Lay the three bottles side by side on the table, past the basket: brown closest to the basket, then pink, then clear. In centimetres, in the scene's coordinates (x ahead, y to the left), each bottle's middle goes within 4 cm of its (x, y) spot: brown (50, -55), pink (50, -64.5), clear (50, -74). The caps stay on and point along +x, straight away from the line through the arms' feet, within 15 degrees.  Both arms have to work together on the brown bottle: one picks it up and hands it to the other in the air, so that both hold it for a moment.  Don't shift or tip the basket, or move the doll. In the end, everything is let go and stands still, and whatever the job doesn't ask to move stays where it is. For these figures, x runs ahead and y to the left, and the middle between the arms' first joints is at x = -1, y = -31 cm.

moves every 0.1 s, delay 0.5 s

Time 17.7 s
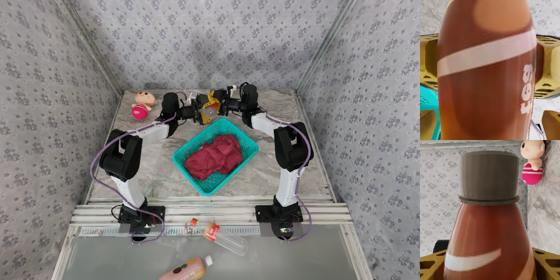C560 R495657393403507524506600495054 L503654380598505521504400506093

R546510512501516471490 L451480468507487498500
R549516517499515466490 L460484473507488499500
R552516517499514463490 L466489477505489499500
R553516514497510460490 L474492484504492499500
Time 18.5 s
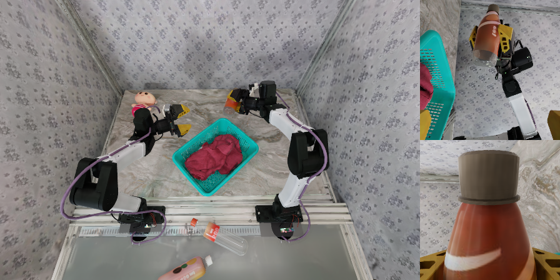C560 R523661401421538549541591495054 L475653365591506541502400508093

R548561496478494453490 L496500496
R539564488476490455490 L496500497
R532562484475487458490 L496500497
R523555481476486464490 L496499497
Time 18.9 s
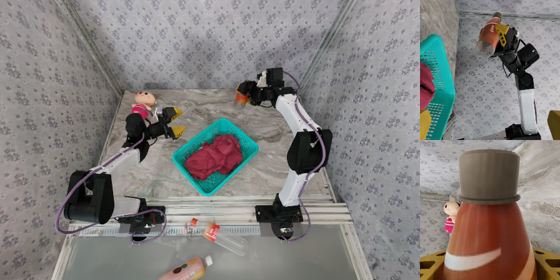C560 R537661409444563554572569494054 L470652363589504545502400506093

R516548477477487469490 L497500498
R514547475479489475490
R514548475480491479490
R513547477483494485490
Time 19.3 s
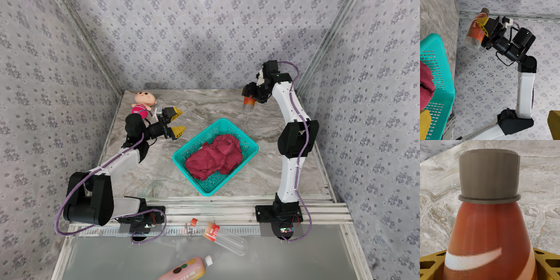C560 R548676415473587541594533492054 L470652363589505545502400507093

R511544482488497490490
R508541485491499494490
R505533491496499496490
R502512502504500498490
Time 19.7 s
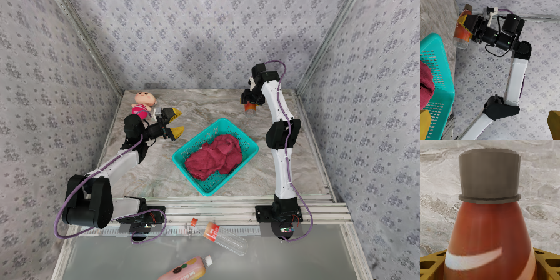C560 R550688414489595528599511500054 L469652362589504545502400507093

R501503505506500499490
R501491505506500499490
R501489504505500499490
R501488500502501498490
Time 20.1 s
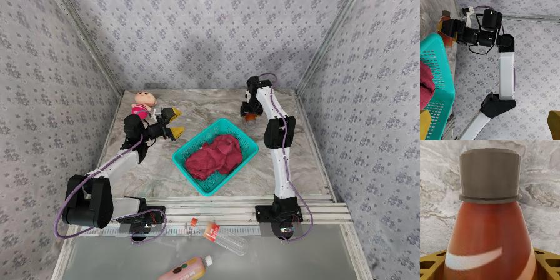C560 R553707408498599511600502504054 L469652362589505545502400507093

R502488497
R502489496
R502489496
R502489496
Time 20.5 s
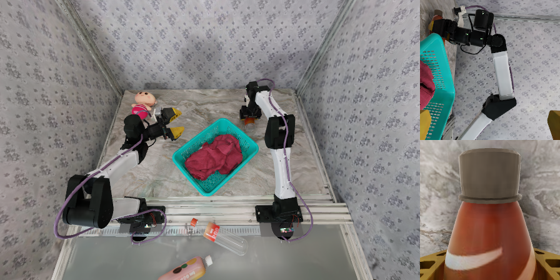C560 R553713409497599514600502505054 L469652362589505546502400507093

R501489496
R501490497
R500492497
R499494498
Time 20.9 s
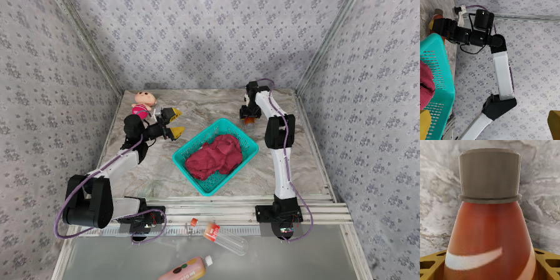C560 R553713410498599515600501505054 L469652362589505546502400507093

R499497498
hold
hold
hold
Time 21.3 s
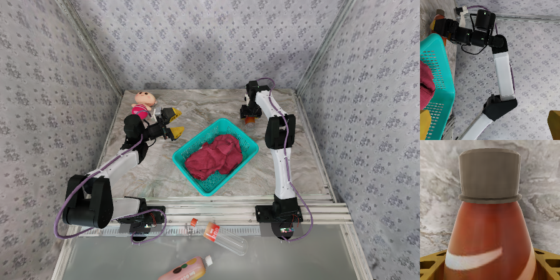C560 R553711410500599516600500505054 L469652362589505546502400507093

hold
hold
R499500501501500501518
R500500501501500501518
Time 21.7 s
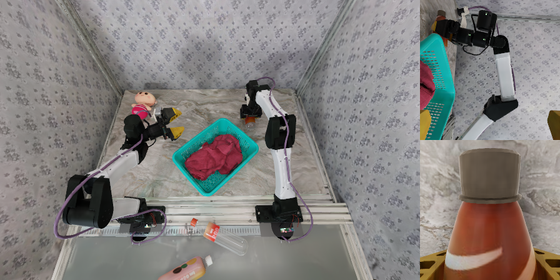C560 R553710409500599515600500504054 L469652362589505546502400507093

R499500501501500501516
R500502500
R500505499
R500507498
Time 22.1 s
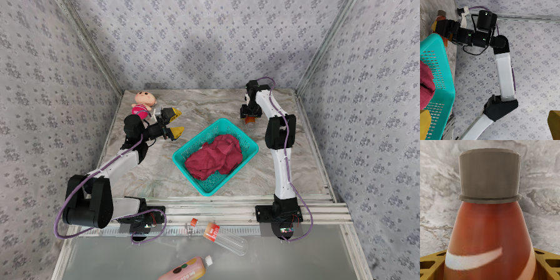C560 R553710409500599515600500504054 L469652362589505546502400507093

R500496498
R500485498
R500467497
R499452497
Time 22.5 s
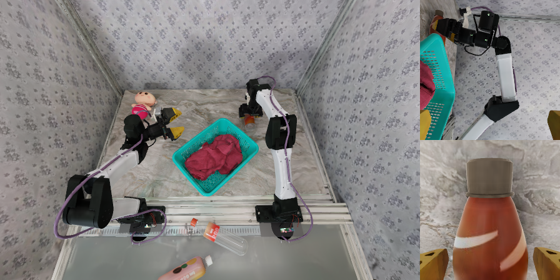C560 R553709409500599516600500504070 L469652362589505546502400507093

R498444491500499500500
R497445482
R490458463493496498500
R483472450491493497500
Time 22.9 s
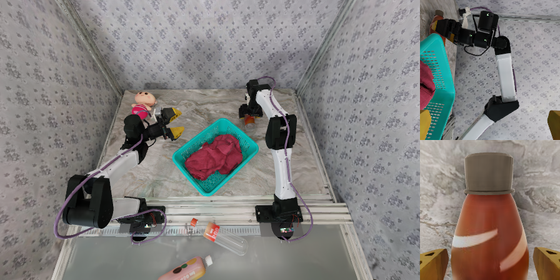C560 R553707409499599517600500504070 L469652362589505546502400507093

R477491436488489496518
R473483437494487496518
R470473439502484498511
R469471442508482499500
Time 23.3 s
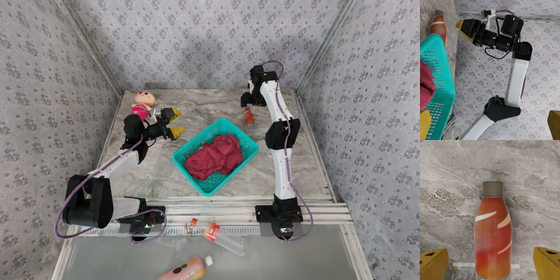C560 R552681411497596529600501505070 L469652362589505546502400507093

R469478437509480499500
R469483435509480499500
R471488433509479499500
R473491431508479500500
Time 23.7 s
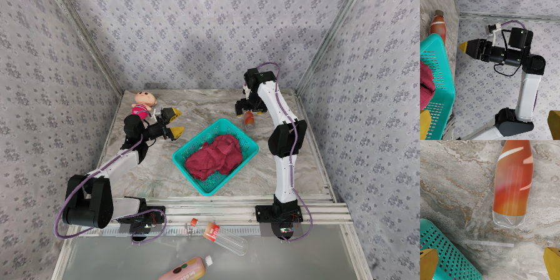C560 R543677386498599514599499516088 L469652362589505546502400507093

R476494428508480501500
R478495427508481501500
R480496426507482502500
R481497426507483503500
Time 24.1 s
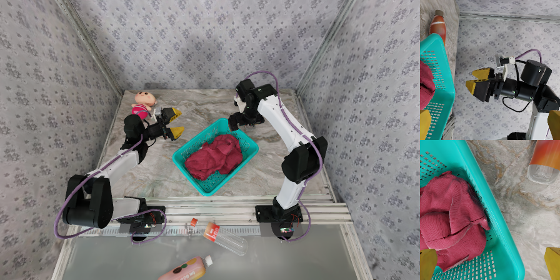C560 R534670363494598519594499533089 L469652362589505546502400507093

R484499426505485504500
R485500426504486504500
R488500430503489504500
R491501431503490503500
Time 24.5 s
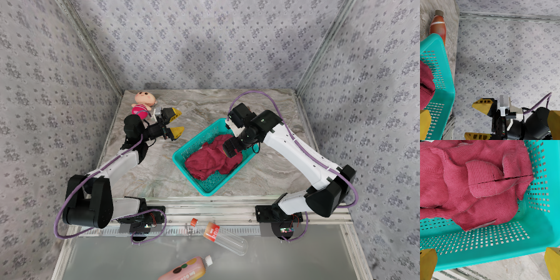C560 R525666331484596524581498559089 L469652362589505546502400507093

R496501434502492502500
R498501436502493502500
R499501438501495503500
R498501438502495504500
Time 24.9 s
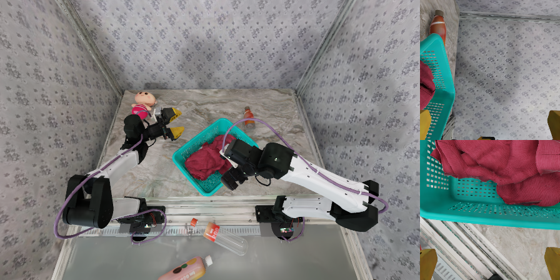C560 R518664303470593523563502578089 L469652362589505546502400507093

R497505443502497503500
R494509447502500503500
R489517461503504502500
R485523469503505503500
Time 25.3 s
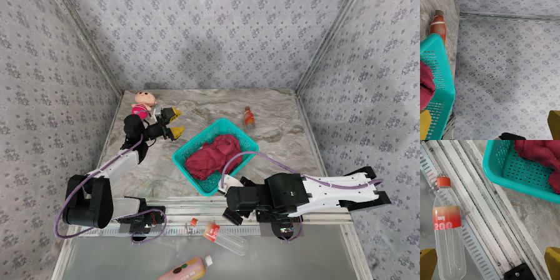C560 R516663276460591514545506589089 L469652362589505546502400507093

R483525484503506504500
R484527494503505503500
R486517499503504503500
R487509499503503503500
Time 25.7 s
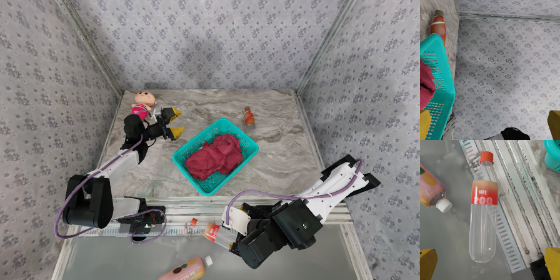C560 R518665256458590509535507594089 L469652362589505546502400507093

R488504500503503502500
R490504502504502501500
R491505502505502501500
R492505502505502500500
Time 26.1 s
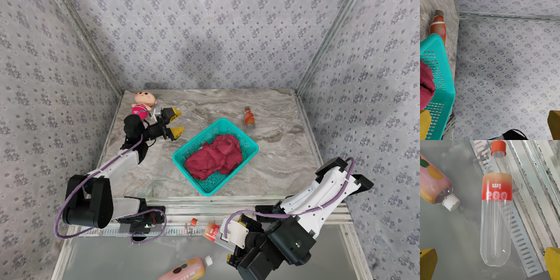C560 R517672252457590510538508592089 L469652362589505546502400507093

R493504502504501500500
R495502502
R497499501
hold
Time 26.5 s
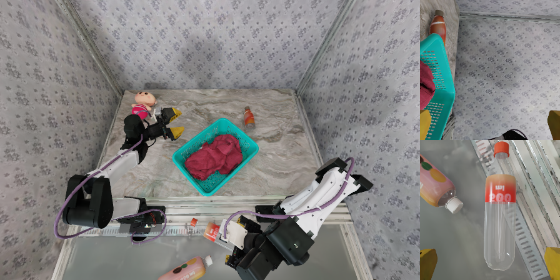C560 R515672252456589509538509592089 L469652362589505546502400507093

hold
hold
R498512502500500497500
R496524504501500495500
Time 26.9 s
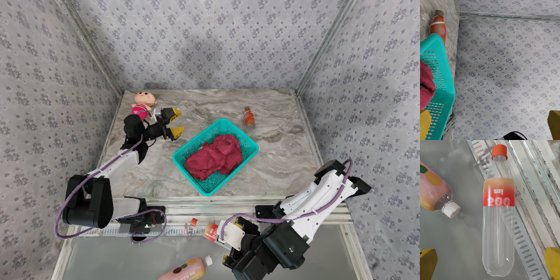C560 R514673252456589513539507592089 L469652362589505546502400507093

R495538505501500491500
R496547504500499488500
R496541500498498488500
R496541497496497490500
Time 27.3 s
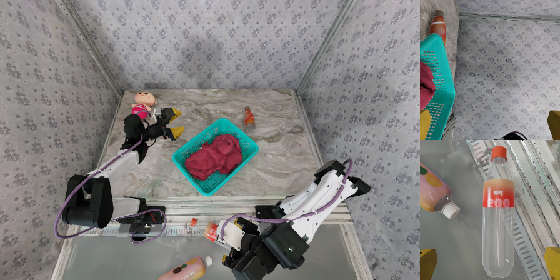C560 R513673252456589513540506591089 L469652362589505546502400507093

R495542495494496491500
R497540496495496491500
R496541496495496493500
R495542495495496496500
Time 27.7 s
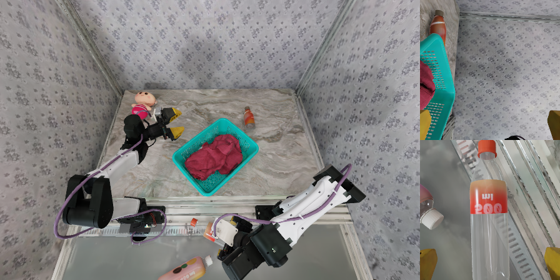C560 R511685256465592519544499590089 L469652362589505546502400507093

R496537495495496498500
R496533495496497499500
R494528494495497500500
R496520494496497499460
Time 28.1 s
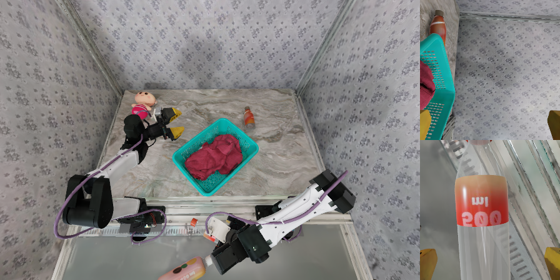C560 R509696257471594518544497590089 L469652362589505546502400507093

R500513494496497498460
R502506493496497498460
R504505494496497498460
R504505494496498498460
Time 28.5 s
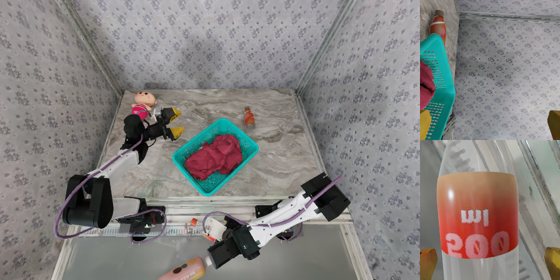C560 R507707258472594517544497590089 L469652362589505546502400507093

R504505494496498498460
R507492495497498498490
R509479495498499497490
R511458496498499498490
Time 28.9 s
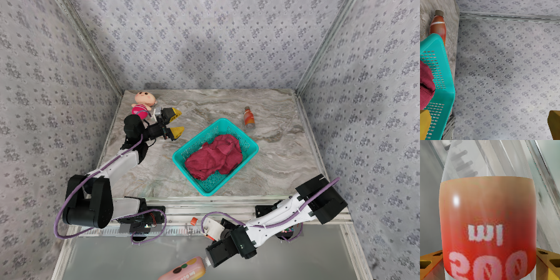C560 R505709258471594517543497590059 L469652362589505546502400507093

R510439495
R509433496
R513439498
R517464503502501496490
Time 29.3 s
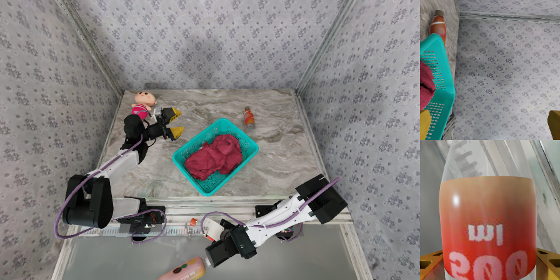C560 R506709257472595514542499591059 L469652362589505546502400507093

R517481505503501495490
R515490505502501496490
R510490502
R507489500
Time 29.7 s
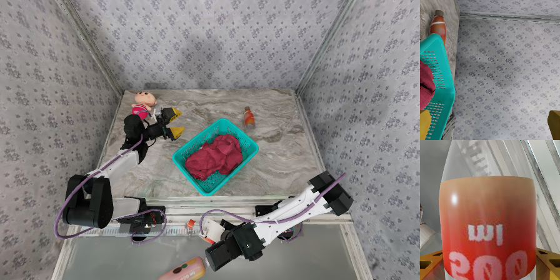C560 R504692254468594510541504591059 L469652362589505546502400507093

R506489500
R504489500
R502491500
R500495500
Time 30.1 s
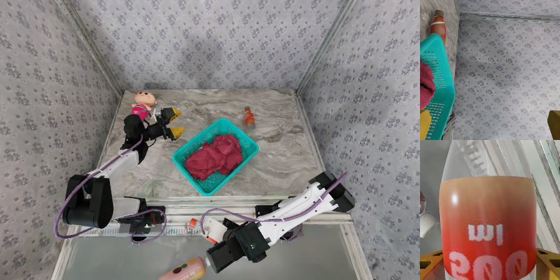C560 R507690256472595513541500591059 L469652362589505546502400507093

hold
hold
hold
hold
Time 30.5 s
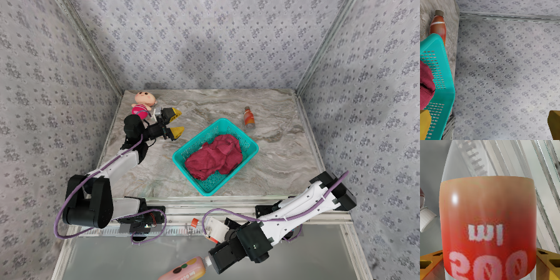C560 R509687256472595512541500591059 L469652362589505546502400507093

R499492501
R500484503
R503473515501502500490
R508467528501503499490
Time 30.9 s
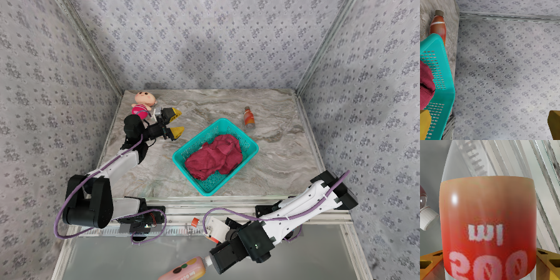C560 R509687256473595512541500591059 L469652362589505546502400507093

R517467550501507497490
R524470566501509496490
R532479574501510494490 L507501493
R535486574500509493490 L514503485
R535492570499507493490 L525505471498502500500
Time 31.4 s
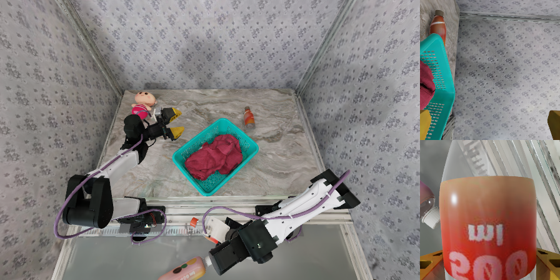C560 R508680257471595512544502590059 L469652362589505546502400507093

R533495565499505493490 L535501459498505501500
R532497560498503495490 L538499448494509504500
R530497558497502496490 L538504443488512507500
R530497559497502498490 L534513439483514513500
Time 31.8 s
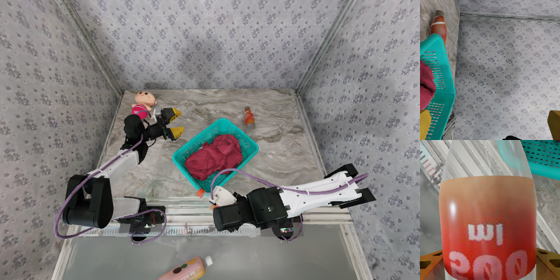C560 R515670282474595518561502579059 L470654362588506546502400508093

R529497559498502499490 L531519437481516518500
R529500562497502499490 L526518435483517522500
R530503565497503500490 L523515431486519524500
R533504569497504501490 L517517425490521528500
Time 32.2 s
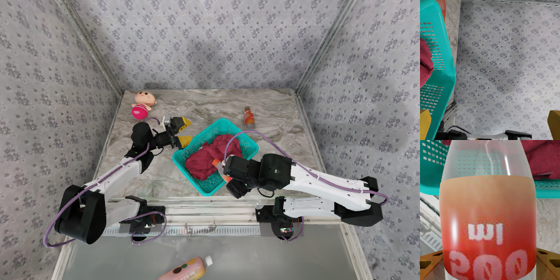C560 R527668306483596521575499566059 L482653346593508536505401510093

R534503573499504502490 L512519420493523530500
R534502577501505503490 L504521417498524533500
R535502579502506504490 L498523417501525535500
R539504579503507504490 L491525419506526536500
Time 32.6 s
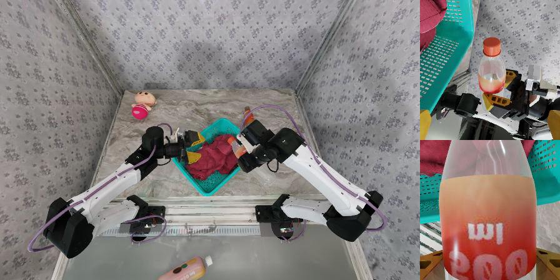C560 R540666327489597521585498553059 L494657327595529515525406522093

R543505579503508504490 L486525423510526536500
R546507577503509504490 L479524427516527534500
R549508576503510504490 L475521432520527532500
R551512572503511504490 L471519437523527529500
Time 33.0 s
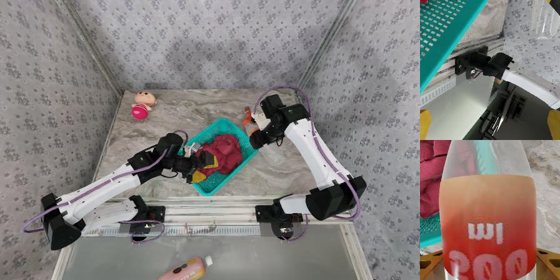C560 R553666346492598520591499541059 L500660304586550491551415515093

R553516568503511503490 L469517442526528526500
R554528561501512503490 L466516447528528522500
R555537558500512503490 L464515451530529520500
R550555549499510503490 L462514456532529516500
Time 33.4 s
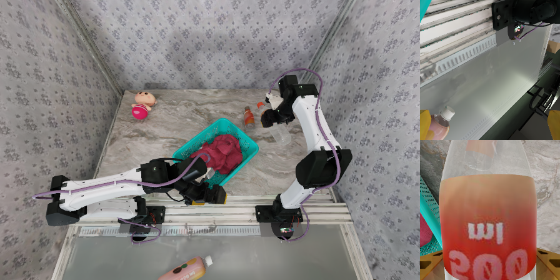C560 R571666374495597524597499524059 L501666273556578472576438481093

R545568542499509503490 L462513461533529513500
R533575531499506503490 L461515467530525510500
R525574529502503502490 L462515472528522508500
R516570522502501502490 L467518481522514505500
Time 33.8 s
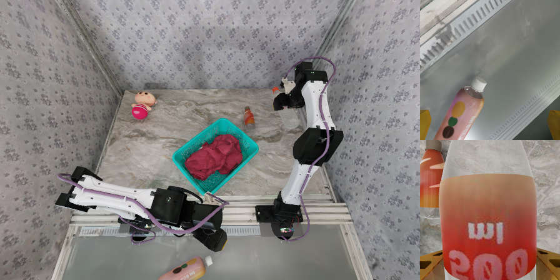C560 R590670396499595530600499509059 L495671250530593477572463442093

R511566519503500502490 L472519487517508503500
R509556516503500502490 L481517498512502502500
R507549513504500502490 L487519506509498502500
R507537511503500502490 L492515509507497502500
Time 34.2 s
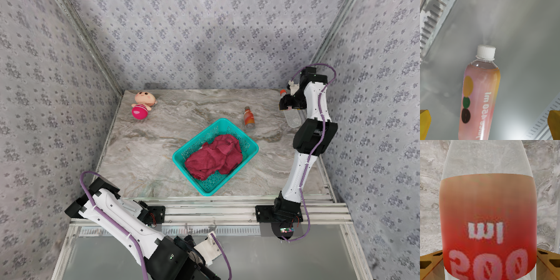C560 R601688404500596527600500501058 L485677231517598495550487415093

R506529508502500502490 L494509508506497501500
R505521508 L495503506505498501500
R505521505 L494503507505498501500
R504521503 L493503507505499502500
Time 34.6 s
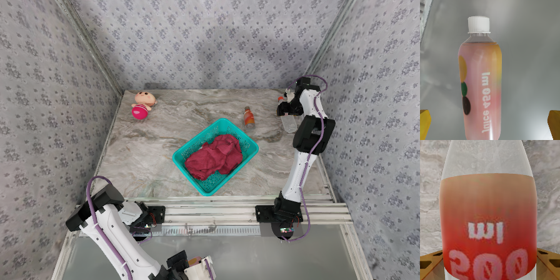C560 R603701407500596527600500500058 L480683226515599503542496409093

R504521503 L492503508505499502500
R503520501 L492503507505499502500
R501515499 L492502507505499502500
R499507499 L494501507504499502500
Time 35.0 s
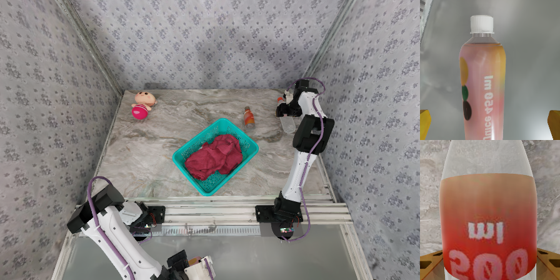C560 R603703408501596529600499500058 L480684226516599503543496410093

L495501506503499502500
R499498501 L497500504
L498500502
hold
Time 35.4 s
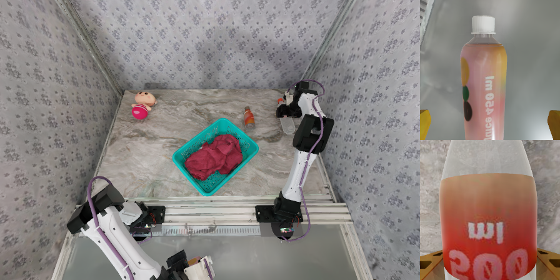C560 R604708409499596528600501499058 L480685226516599505543498410093

hold
hold
hold
R500499500500499500518 L502511499
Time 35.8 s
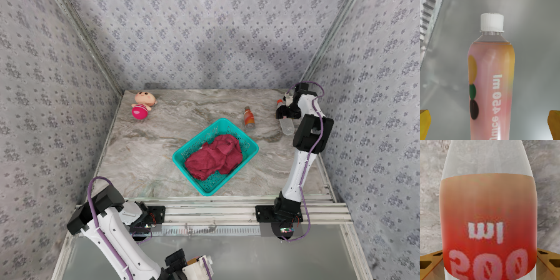C560 R604709409499596529600502499058 L478685227515599508544501410093

R500499500500500500518 L504522498500501500500
R500499500500500500516 L507536498
L512542495497502498500
L514533492495502496500
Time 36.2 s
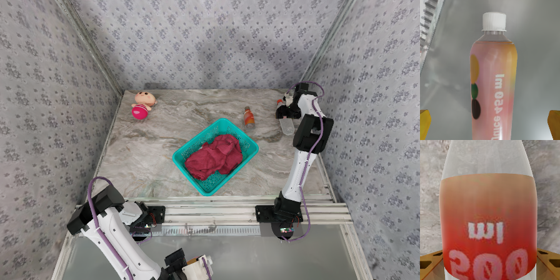C560 R604709409499596529600502500058 L478685228514599508544501410093

L517532490494503495500
L520533489494502494500
L518528491494502495500
L517524493495501496500
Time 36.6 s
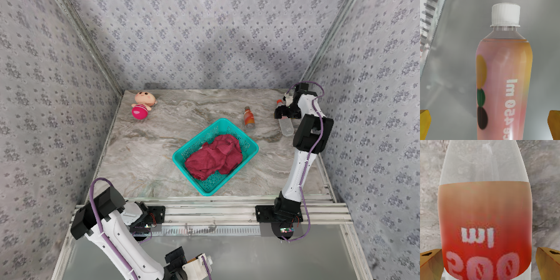C560 R604709409498596529600502500074 L476695230510599513544507410093

L517519492494501495500
L516513493495501496460
L512508494496501497460
L512502494496501497460
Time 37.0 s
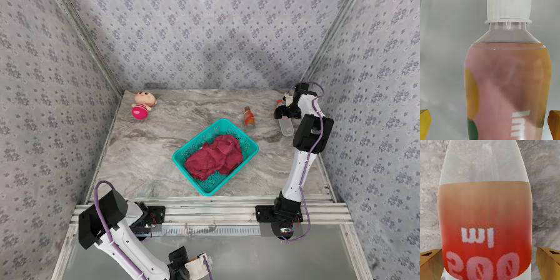C560 R604709409498596529600502500074 L477706230510599513543507410093

L511501494496501497460
L511501494496501497460
L511501494496501497460
R500486495 L510488494496501497490
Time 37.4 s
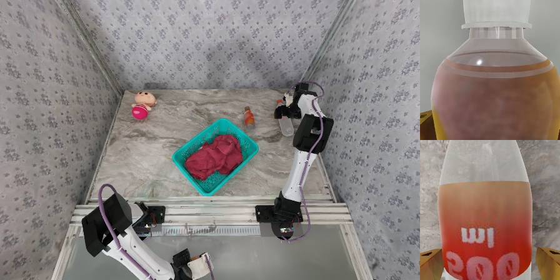C560 R604709409498596529600502500074 L478711229511599512543506410063

R500474490 L509475494496501497490
R500455483 L508454493496501497490
R501435479 L506436493496501497490
R502424480504500499500 L504431495496501497490
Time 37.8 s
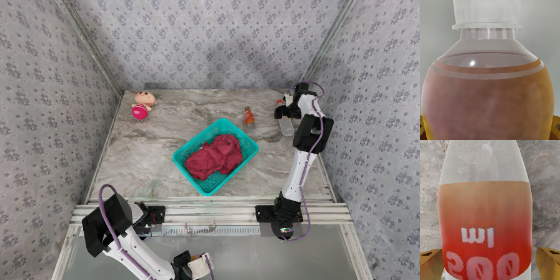C560 R604709409498596529600502500075 L478711229511599512543506410063

R503423482506500498500 L499435500497501498490
R501445486504499499500 L495457505
R499468489 L495475506
R499484492 L496485505
R499489494 L499486501497501498490
